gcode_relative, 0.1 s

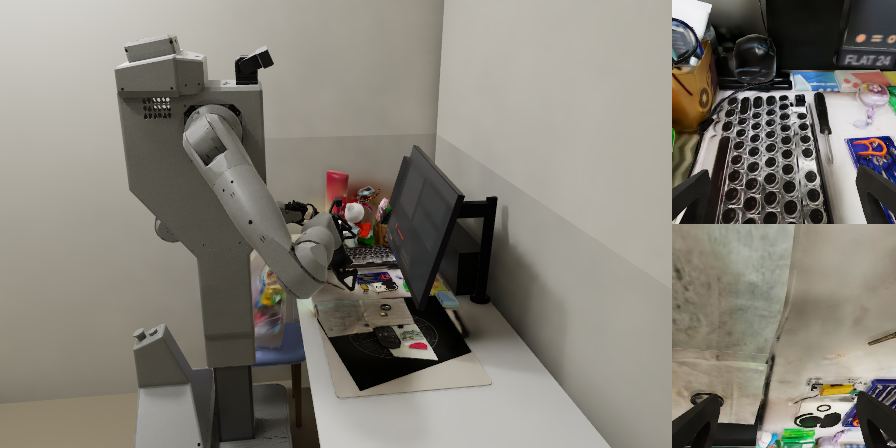R 381 -52 73, 31 9 -95, -16 99 4, 83. L 440 235 131, 92 -3 -38, -2 -100 2, 89. Camera 113 -1745 893, 13 93 -34, 99 -14 0

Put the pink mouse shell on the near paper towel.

T1 G91 G1 X-8.0 Y11.3 Z1.0 A-0.2 B0.7 C1.4 S82.7
T2 G91 G1 X0.0 Y0.0 Z0.0 A0.0 B0.0 C0.0 S89.8
